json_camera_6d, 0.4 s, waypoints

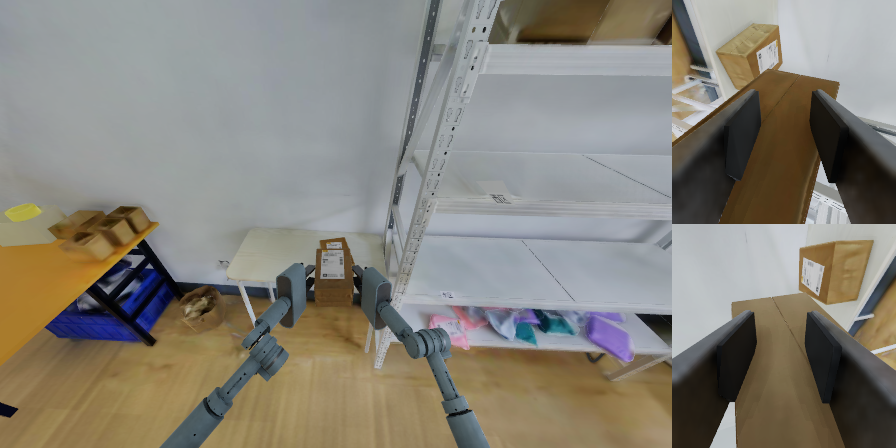R 66 170 775, -35 -32 88, 0 94 35, 37. L -82 167 767, 31 -24 92, 1 -97 -25, 38. Base. Camera 883, 1 -80 -61
{"right": {"position": [0.066, 0.170, 0.775], "rotation": [0.936, -0.123, 0.328, 0.001, 0.938, 0.347], "gripper": 0.037}, "left": {"position": [-0.082, 0.167, 0.767], "rotation": [-0.952, -0.085, 0.295, 0.008, -0.967, -0.254], "gripper": 0.038}, "base": [0.000, 0.000, 0.000]}

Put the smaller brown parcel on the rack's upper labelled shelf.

{"right": {"position": [0.066, 0.170, 0.774], "rotation": [0.936, -0.123, 0.329, 0.002, 0.938, 0.347], "gripper": 0.036}, "left": {"position": [-0.082, 0.167, 0.767], "rotation": [-0.951, -0.085, 0.296, 0.008, -0.967, -0.254], "gripper": 0.036}, "base": [-0.013, -0.015, -0.009]}
